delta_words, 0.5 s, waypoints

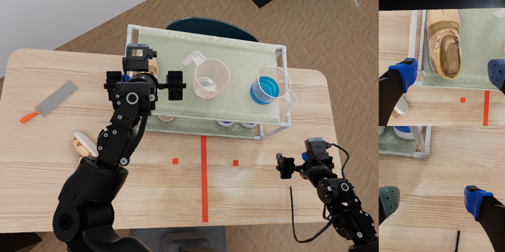R 432 721 124, -4 84 55, 100 0 6, 77. L -1 569 266, 6 83 55, 99 -10 4, 85. Camera 864, 16 95 27, 99 -17 0

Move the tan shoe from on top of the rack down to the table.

R right 0 open 1 L right 4 down 65 away 17 tipnear 4 ccw 1 close 1
